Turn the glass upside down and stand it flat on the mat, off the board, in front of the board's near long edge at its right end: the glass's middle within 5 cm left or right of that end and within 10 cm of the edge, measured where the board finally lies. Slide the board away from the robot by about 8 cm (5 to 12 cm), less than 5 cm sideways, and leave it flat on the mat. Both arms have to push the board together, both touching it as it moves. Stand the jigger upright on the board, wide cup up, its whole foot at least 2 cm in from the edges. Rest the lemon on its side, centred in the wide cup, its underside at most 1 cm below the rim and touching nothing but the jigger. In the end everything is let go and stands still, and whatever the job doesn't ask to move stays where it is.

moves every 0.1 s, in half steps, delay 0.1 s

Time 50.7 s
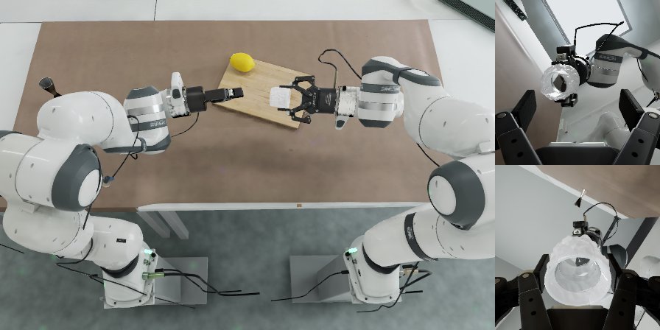C567 R521733404402512515493545411064e608648306 L499725403599491513499414450084e408650309

R468438518516504528490
R471440521515504527490
R477444520516504522490
R479446521516504522490
R479444521516504522490
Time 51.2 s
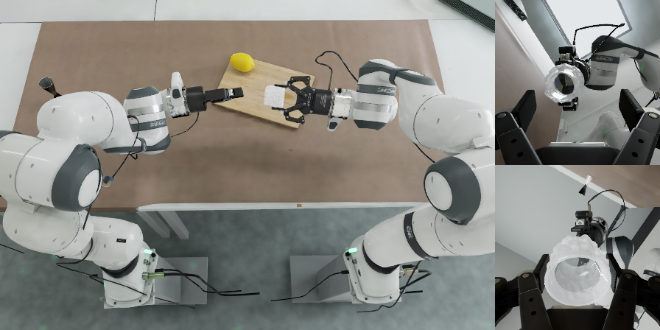C567 R517731404401504515489545412064e606648308 L499725403599491513499414450084e408650309

R476442522514504524490
R474442520516504525490
R479446521517504521490
R483450522515504517490
R486452525513504515490
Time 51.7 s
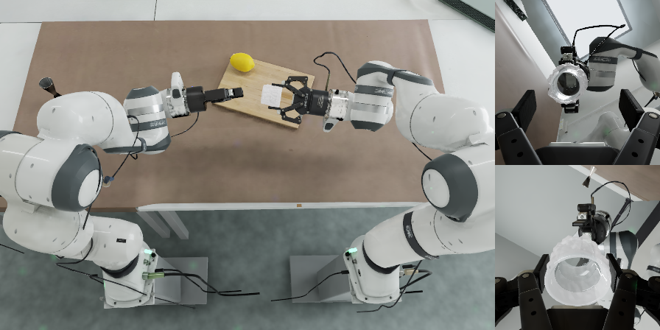C567 R515729403401499514487545412064e606648310 L499725403599491513499414450084e408650309

R489450524513504515490
R489450524513504515490
R489450524513504515490
R490460523513504513490
R492474517510502507490
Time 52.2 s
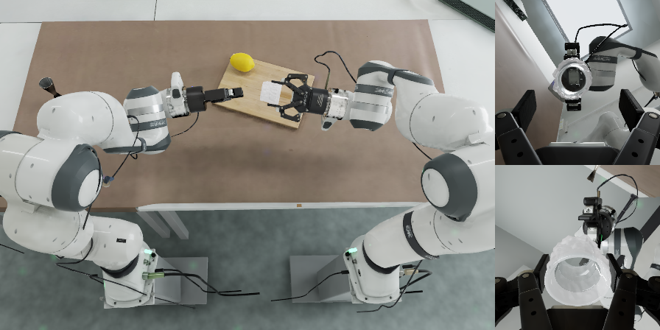C567 R514725405401494515484548414064e605648310 L499725403599491513499414450084e408650309

R494488511
R496498505
hold
hold
hold
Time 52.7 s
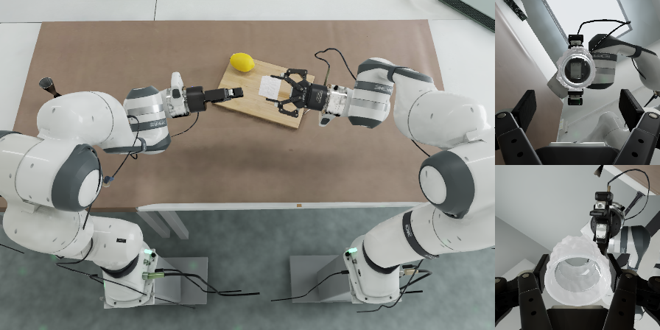C567 R513723407402491516482550415064e605648311 L499725403599491513499414450084e408650309

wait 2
L519500502
L538498504
L552496507
L563494516
L564492522
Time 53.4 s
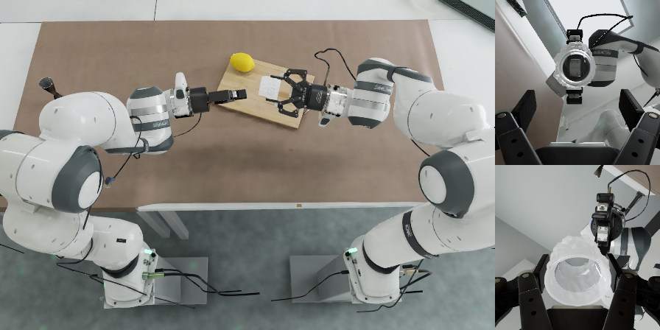C567 R513723407402491516482550415064e605648312 L503725402599492512499414449084e409650309

L563494523
L556498526498496496500
L549502528498496496500
L542504527498496493500
L539504528498496493500
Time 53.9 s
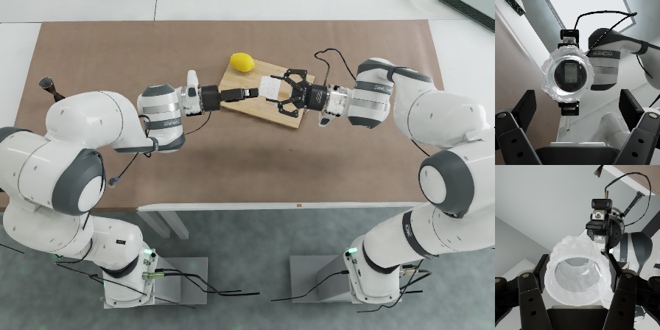C567 R513723407402491516482550415064e605648312 L511723402599493511500414449084e410650310

L536506525498496493500
L536506525498494496500
L534504524498494496500
L534504524499496494500
L534504521499496494500
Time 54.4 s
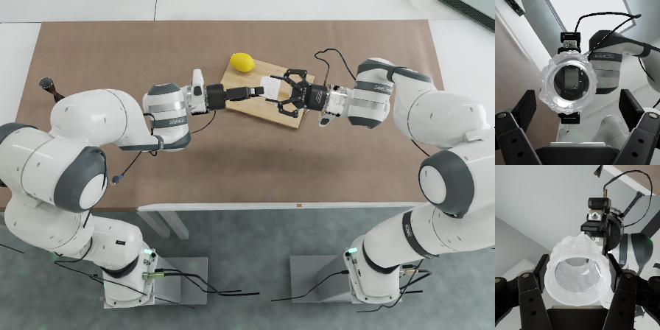C567 R513723407402491516482550415064e605648312 L515723403599493512500414449084e411651312

L534506524499496494500
L530506523499494494500
L526506522499494494500
L520508520499496494500
L517508521499496494500
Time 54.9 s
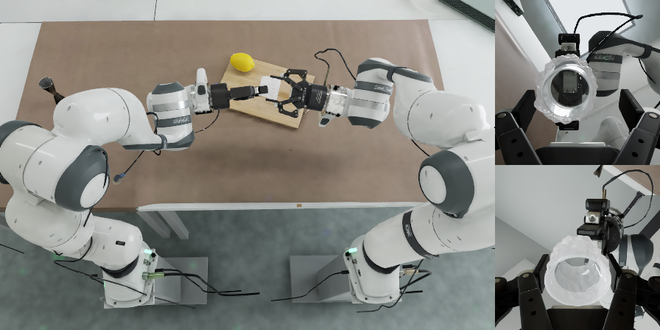C567 R513723407402491516482550415064e605648312 L517722403599493512500414449084e412651313

L517508521499496494500
L515508517
L510508513
L504504508
L499500504
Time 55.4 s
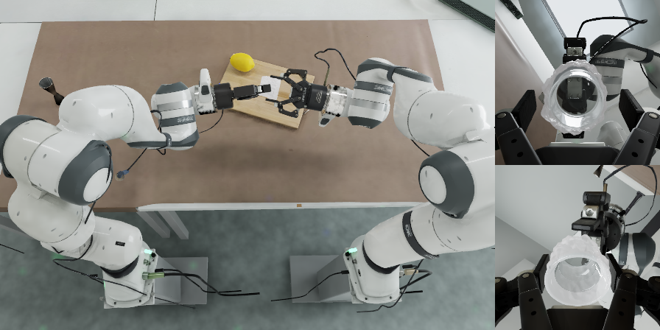C567 R513723407402491516482550415064e605648311 L520723406599491513498413450084e412652316

L496496502
L497494498
L496494495
L498496493
L496496495
L496496495
L496496495
L496496495
L496496495
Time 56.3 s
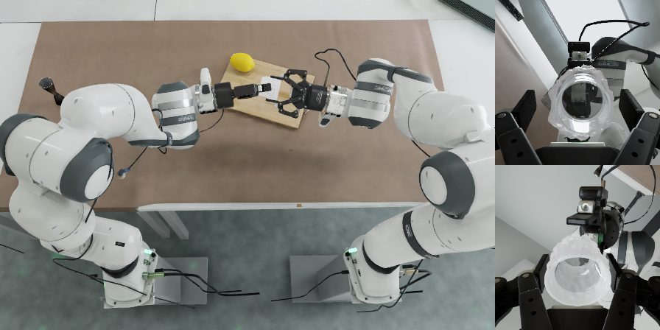C567 R513723406402491516482550415064e605648311 L520723407599490513498414450084e413652317

L496498495
L496500495
L496502495
L498502496
hold
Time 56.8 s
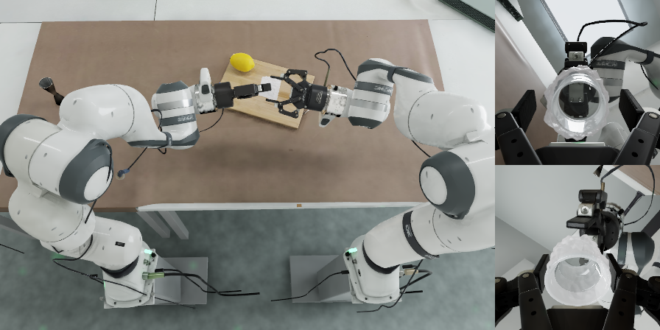C567 R513723406402491516482550415064e605648311 L520723406599490513498414449084e412652316

hold
hold
L499500502500500500460
L499500502500500500460
L500500500500500500460
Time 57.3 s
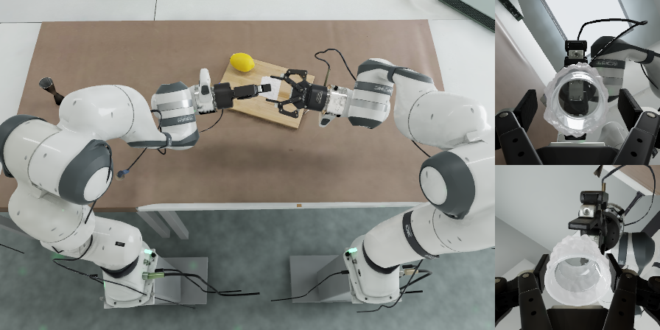C567 R514723406402491516482550415064e605648311 L519723406599491513499414449073e412652316

L500500500500500500460
L500500500499500502460
L500500500499500502460
L500500500499500502460
hold
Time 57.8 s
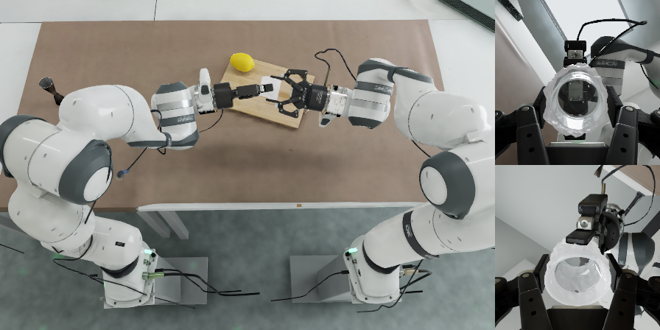C567 R514723406402491516482550415064e605648311 L519723406599491513499414449059e412652316

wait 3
R500500500500500500524
R500500500500500500524
R500500500500500500524
R500500500500500500519
R500502500500500500506
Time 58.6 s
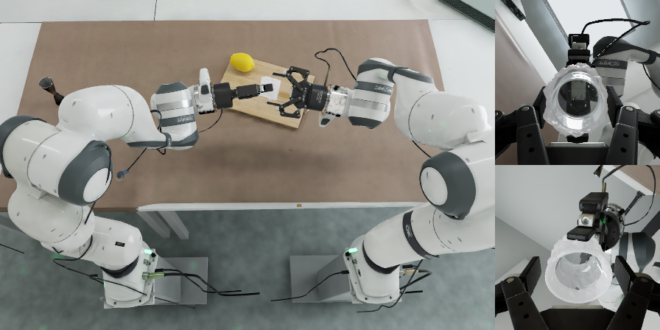C567 R514723406402491516482550415085e605648311 L519723406599492514500413450059e412652315

L501496498
R500504500 L501496498
R500504500 L501496498
R500504500 L501496498
R500504500
R500504500
R500504500
R522506497 L494504495503502502490
R542506495 L483510492504502505490
R569508490 L494524488507504520490
R586506480 L505536486512504534490
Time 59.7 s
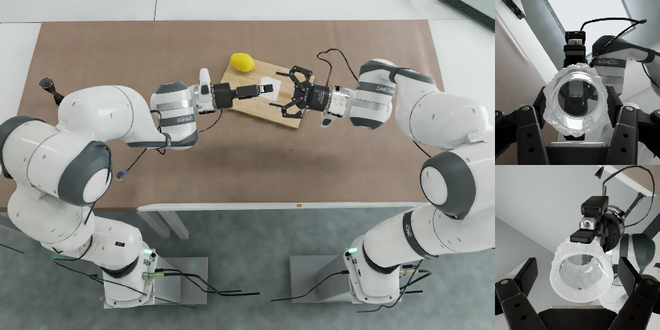C567 R516724407402492517481549415088e606648310 L519724405599493513500414449059e412652315

R598500477502496497500 L515546487516504545490
R602496475504494495500 L529546485518506552490
R593486484508488486500 L538546486518506552490
R582480492513482477500 L541546489518506552490
R568476504517476468500 L540548491518506552490
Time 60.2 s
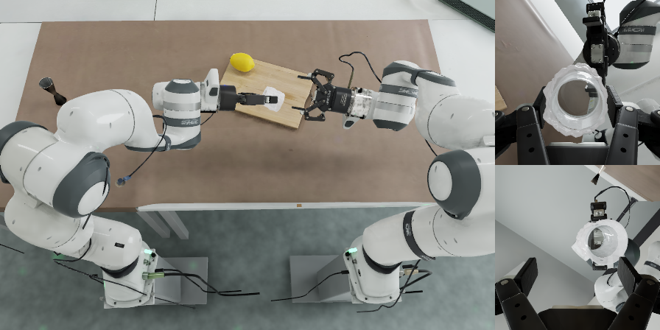C567 R533726406401496515485552416088e609648308 L522733401597520509522422441059e413651311

R557472518519472462500 L540550493518508552490
R550472531520470457500 L539552495518508552490
R548478537520470455500 L541552496519506550490
R549484541520472455500 L544556499519506550490
R551488542520472455500 L547562498518506549490
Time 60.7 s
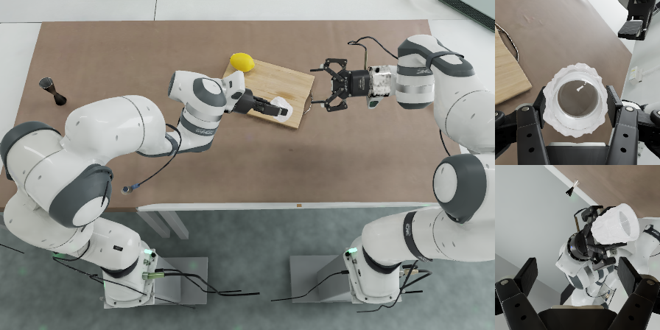C567 R543721407402518500512562422088e611648304 L528741397585552509543442431059e416651309

R554494544520472455500 L550564501518508549490
R553496546518472453500 L550566503516508548490
R553500549518472453500 L550566503516506548490
R553500549517470452500 L549562505516506545490
R539504538510476465500 L541550509512504530490
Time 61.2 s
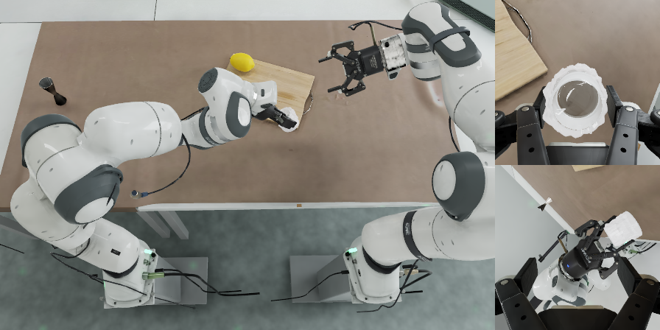C567 R553718413411545491540565435088e610648306 L534750393563577512555468423059e420653312

R538504539508476466500 L540550508513506533490
R544506539511474463500 L541554506515506537490
R551504542513472457500 L543560503516506545490
R554498544515470454500 L550566498515508547490
R556494546515470454500 L547578498511508541490
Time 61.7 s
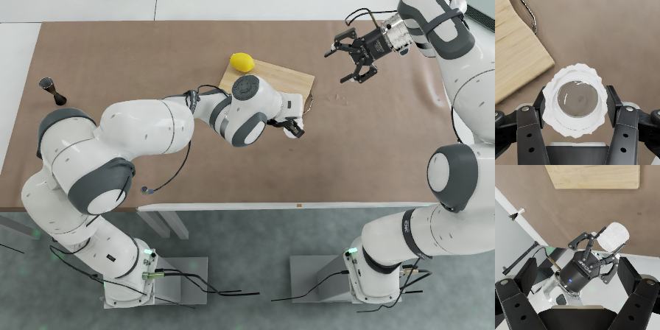C567 R560716417426565486562559448088e609648310 L539758392541589520559490420059e425655317

R557494547515470451500 L542588505508508532490
R559494548515470451500 L530592510504506521490
R558494550515470451500 L521592516502504514490
R558494550515470454500 L512582517501502508490
R558494550515468454500 L511570516
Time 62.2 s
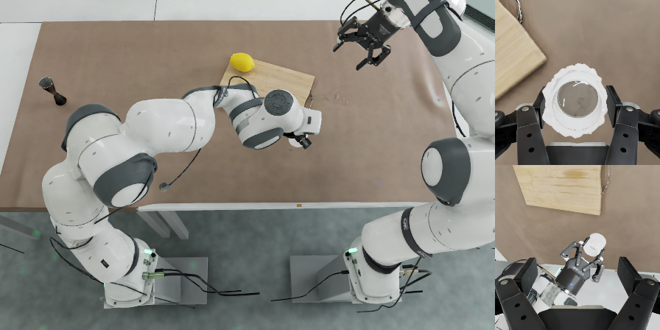C567 R569713423450585485583543466088e607649314 L543770390527594522557503418059e434660322

R556496548515468454500 L513556513
R555494547514468455500 L514550511
R548496542512470459500 L515544509
R545496540511472463500 L515542509
R542498535509476469500 L514542508
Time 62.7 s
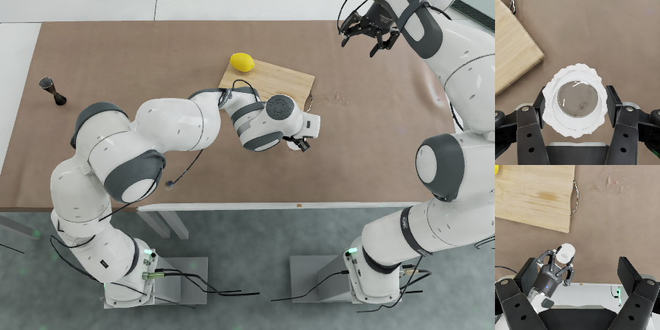C567 R578711429475596490596523482088e605649317 L543777391525594522557504418059e436662325

R538498532506478472500 L514542508
R534498531507482475500 L514542508
R530500530506482476500 L512542507
R527500531504484478500 L514536505
R526500532506484479500 L514530505
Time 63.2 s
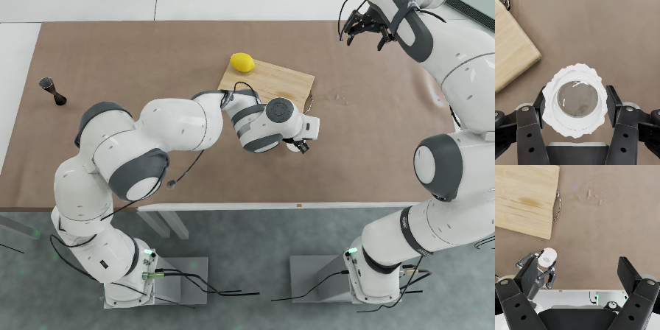C567 R582709431489599493599511491088e605649317 L543780391525594522557504418059e438664326

R526500532506484479500 L512526507
R526500535506484479500 L512522507
R521502531505486484500 L512522507
R516504528503490487500 L512520507
R513504525502492491500 L511516506
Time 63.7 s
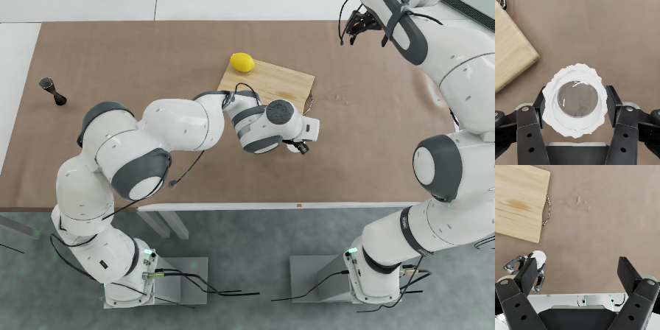C567 R585709433497600496600503496088e604649317 L543782391525594523557505418059e439665327

R512504524502492491500 L508508503
R512504524500492493500 L503506502
R512504524500492493500 L500506500
R509504522500494493500 L500506500
R507504518499496494500 L498506499
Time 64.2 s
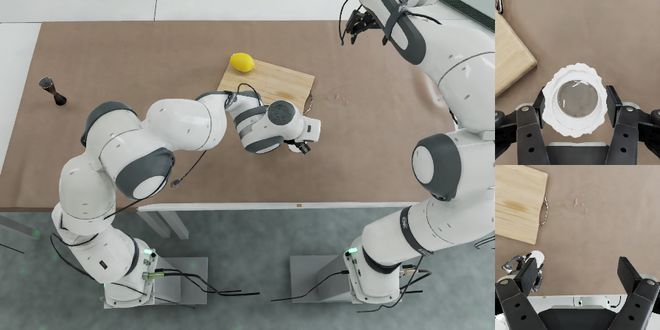C567 R586709434499600497600501498088e604650318 L545783392526594523556505417059e440666327

R503502510 L498506499
R503500502 L498506499
R502498497 L498506499
R503496492 L498506499
R502496491 L498506499
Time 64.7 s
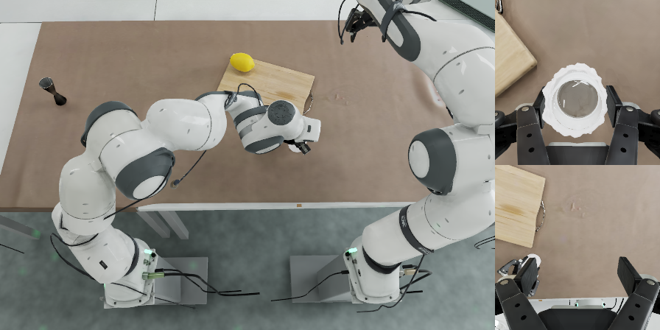C567 R586710437501600497600499500088e603650321 L545783392526594523556505417059e440666327

R500498490 L498506499
R500498490 L498506499
R499498492 L498506499
R500498493 L498506499
R499498494 L498506499
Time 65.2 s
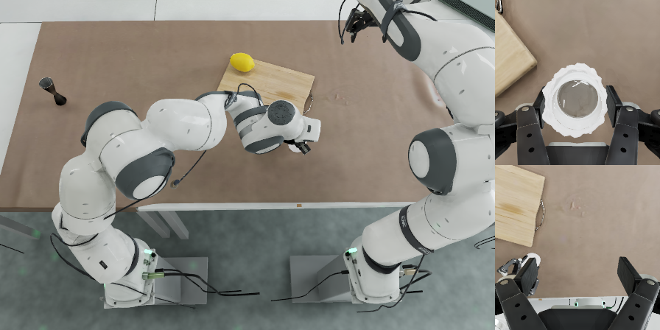C567 R586710436501600496600499500088e603650321 L545783392526594523556505417059e440666327

R501498496 L498506499
R501498496 L498506499
R501500496 L498504499
L498504499
L498506499
R500504497 L498506499
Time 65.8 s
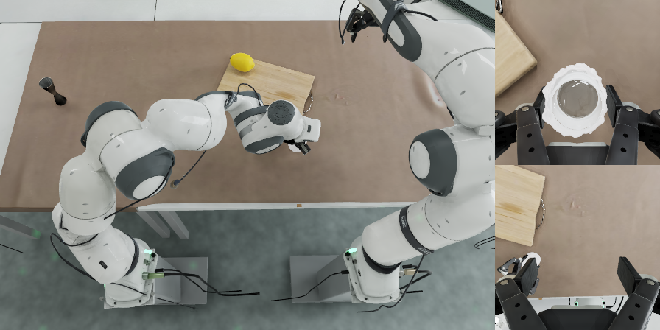C567 R586709436501600496600499500088e603650321 L545783392526594523556505417059e440666328

R500504497 L498504499
R500504497 L498504499500500500529
R500504497 L498506499500500500529
L498506499500500500529
L498502499500500500520
L500496500500500500507
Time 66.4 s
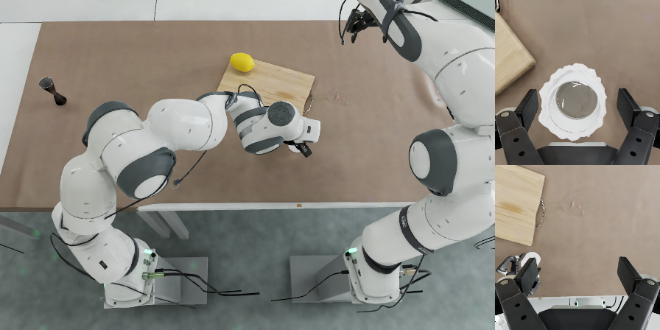C567 R586709436501600496600499500088e603650321 L545785392526594523556505417084e440666328

L499490502
L497488500
L496490499
L494494498
L492494497
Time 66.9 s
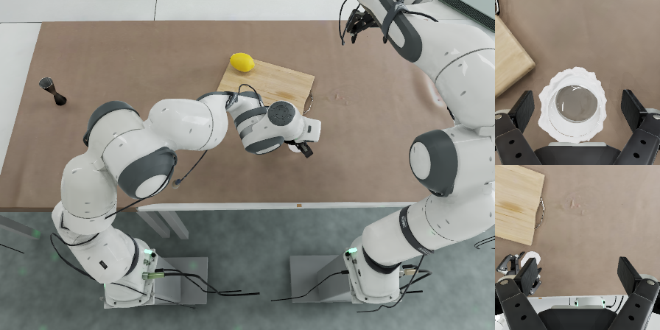C567 R587709435501600496600499500088e603650320 L545784392526594523556505417087e441666328

L492494497
L492496497
L490474493
L487452490
L480412487
L475382483
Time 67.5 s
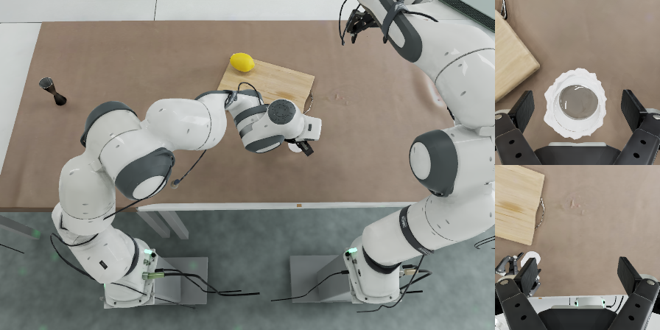C567 R587709435501600496600499500088e603650320 L545780393526593524557506418087e439665327

L449394488
L425420493493502502500
L406452498492502504500
L396480501492502504500
L395494502492502504500
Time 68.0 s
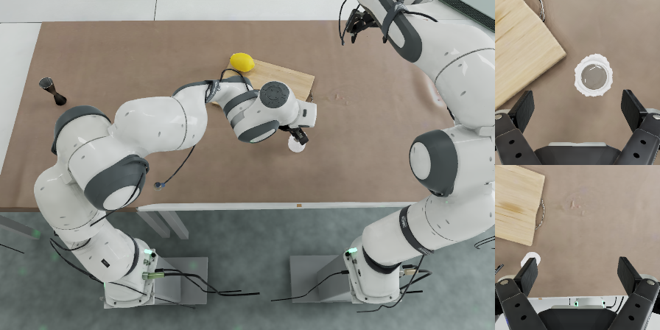C567 R586709436501600496600499500088e603650320 L536763394524594524558506419087e429657319

L399500500493502502500
L399500500493502502500
L399496500493502502500
L400494502493502502500
L399492503493502502500
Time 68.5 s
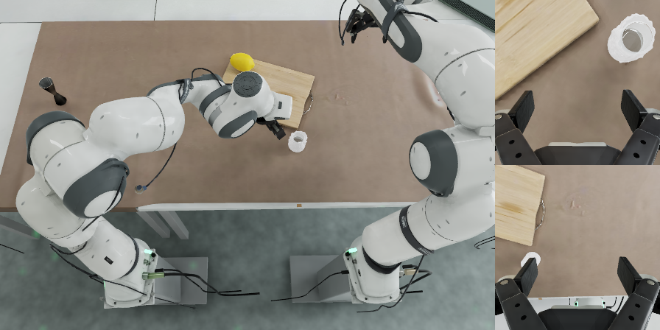C567 R586709436501600496600499500088e603650320 L518762397521595522559506419087e421653314

L398492505494502501500
L399492503494502501500
L399492503494502501500
L399492503494502501500
L401492504494502501500
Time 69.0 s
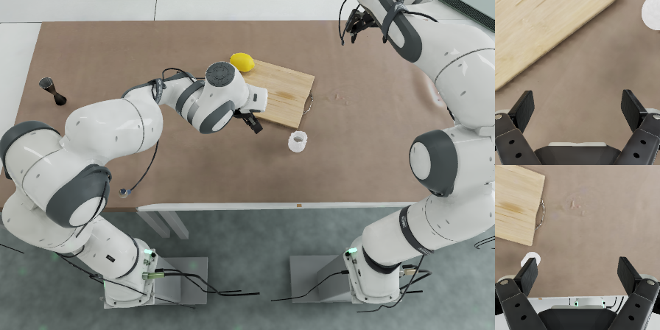C567 R586709436501600496600499500088e603650320 L499760400519596520559505420087e414651308

L402492506494502501500
L404492504493502500500
L405492505493502500500
L405492505493502500500
L407492506
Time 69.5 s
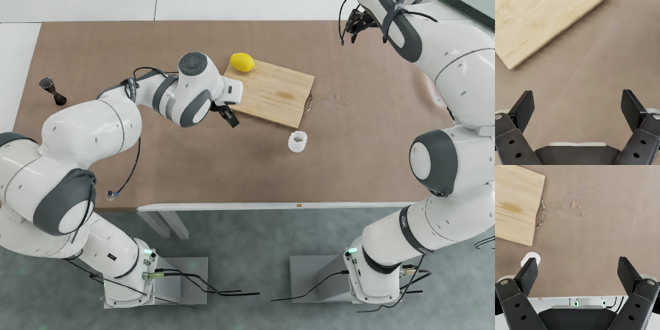C567 R586709436501600496600499500088e603650320 L481759404516597518560505420087e408649303

L408492505
L408490505496502499500
L408490505
L408490505496502499500
L410490506496502499500
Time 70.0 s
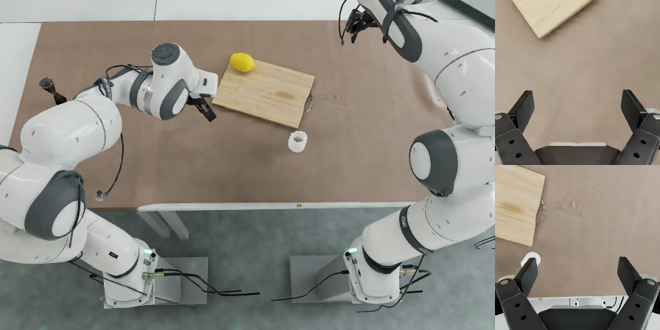C567 R586709436501600496600499500088e603650320 L463757408514598516561504421087e404649299

L410492506496504499500
L408492508496504499500
L408492508496504499500
L407490509496502499500
L409490510497502500500
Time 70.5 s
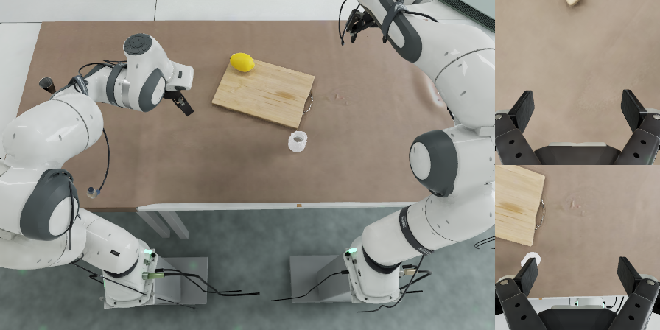C567 R586709436501600496600499500088e603650320 L445756411513598514562503422087e400649297

L409490510496504502500
L409488513
L407488516498504503500
L407486519
L406484521498504503500
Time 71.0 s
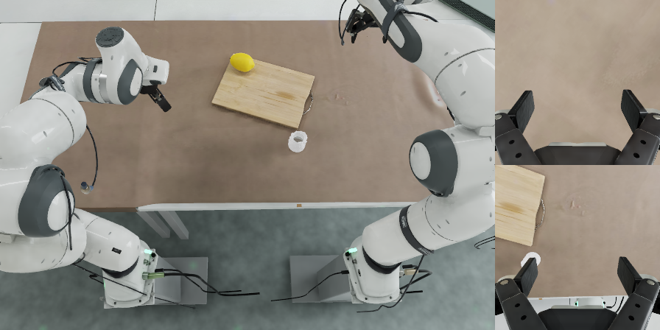C567 R586709436501600496600499500088e603650320 L427755413512599512563502423087e398649295

L406484521496504505500
L405484522496504505500
L406486524495504504500
L406490526495504504500
L404494530495504504500
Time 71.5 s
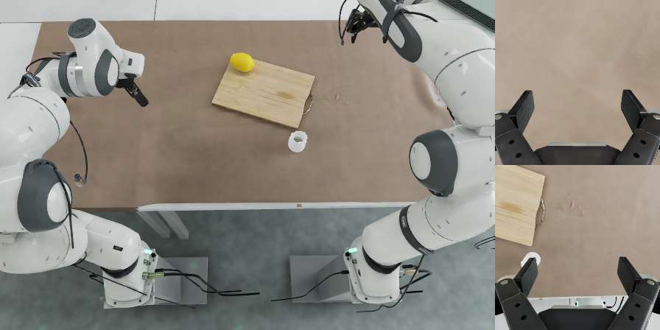C567 R586709436501600496600499500088e603650320 L409752415510599510564501424087e396649296

L404498532496504505500
L403500534495506506500
L405500535495506506500
L405498535494504505500
L402496536494504505500
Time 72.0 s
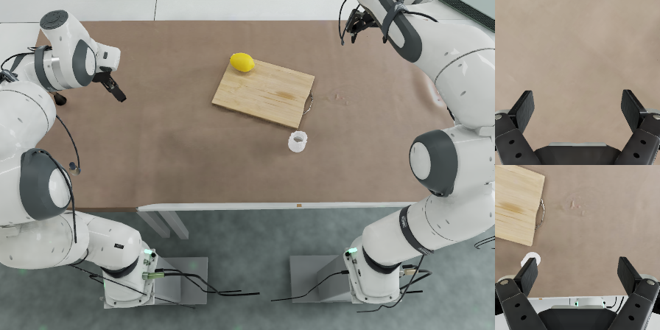C567 R586709436501600496600499500088e603650320 L392751418508599509565501424087e396649299

L402496536494504505500
L402498536494504505500
L402498536494506505500
L402498536494506505500
L404498537495506504500
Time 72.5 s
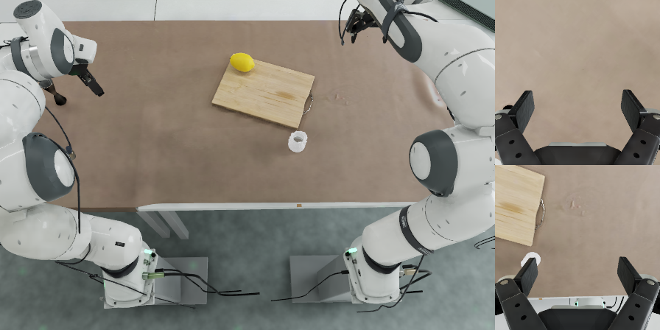C567 R586709436501600496600499500088e603650320 L373749422506600506566501425087e395650305

L404498537495504504500
L405500538495504504500
L407500539494504501500
L408500540494504501500
L410500542
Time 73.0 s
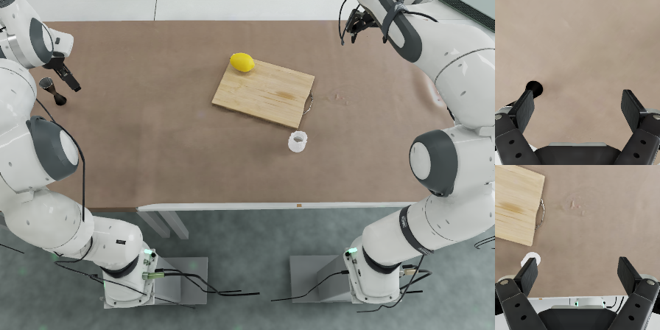C567 R586709436501600496600499500088e603650320 L355747425501600503567502425087e395651314

L411500543496504499500
L414502542
L417502542497504498500
L428508541
L437514540497504498500
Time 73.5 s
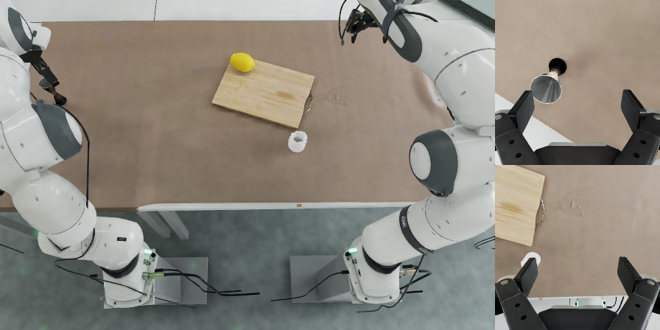C567 R586709436501600496600499500088e603650320 L337746428499600501567501426087e393654323

L454524537
L466532534498506496500
L478536531501506496500
L485536526501506496500
L490532525502506494500
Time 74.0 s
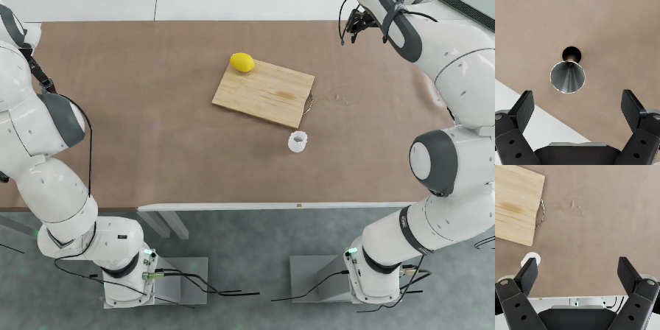C567 R586709436501600496600499500088e603650320 L329749430498600498568500426087e392658331

L493528525504506495500
L495522526505506496500
L496522528505506496500
L496526528505506496500
L498530526505506496500
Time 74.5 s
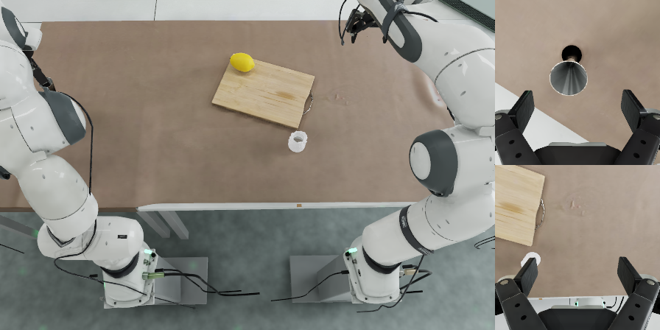C567 R586709436501600496600499500088e603650320 L328752430498600497568499426087e392659333

L498532526505506496500
L499528524506504495500
L499524524506504495500
L500518523506506495500
L500516523506506495500
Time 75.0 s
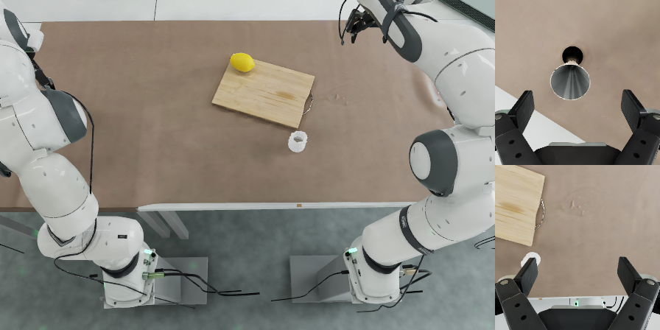C567 R586709436501600496600499500088e603650320 L328754430498600497568499427087e391659334

L500514523506506495500
L500514523506506495500
L500514520504504498500
L499510514
L501504511
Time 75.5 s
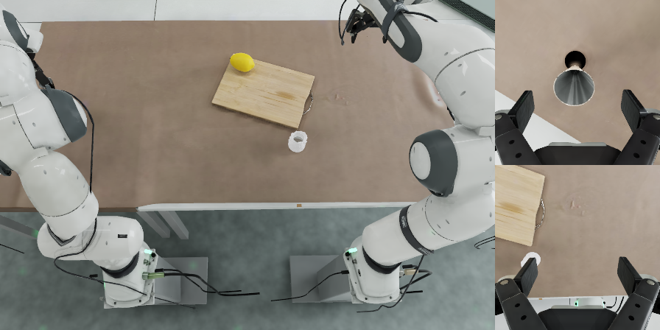C567 R586709436501600496600499500088e603650320 L328756432500600499567499425087e391660335

L502498507
L500496503
L500496500
L500498497
L501498496
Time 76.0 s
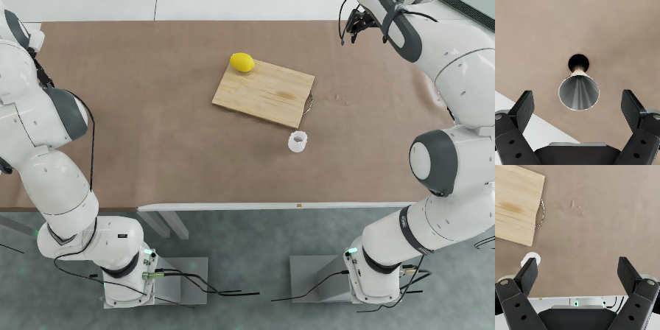C567 R586709436501600496600499500088e603650320 L328756434500600500566500425087e391661336

L502500497
L502500497
L502500497
L502500497
L502500497
L502500497
L502500497
L502500497
L502500497
L502500497
hold
L500508497
L498516496
L498522496
L495528496
L494528501
L494528505
L494526508
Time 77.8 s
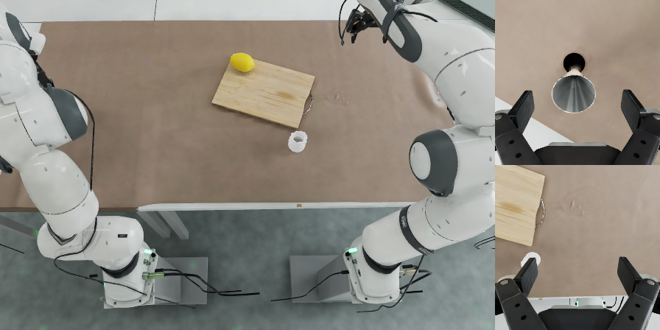C567 R586709436501600496600499500088e603650320 L328759432501600498566498425087e391661336

L494526508
L494526508
L492526507
L494520505
L494514505
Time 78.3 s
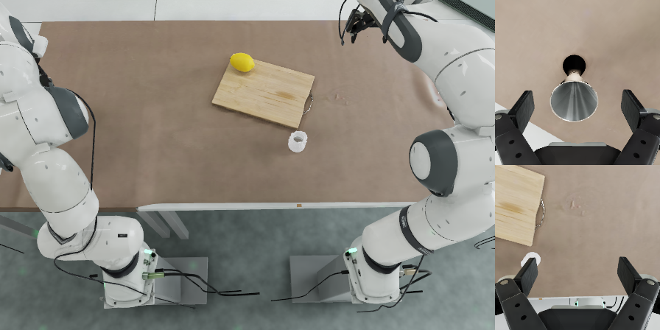C567 R586709436501600496600499500088e603650320 L328762432501600497566498425087e391662338

L495510506
L494508508
L494508508506500502460
L496506505504500501460
L496506502503500500460
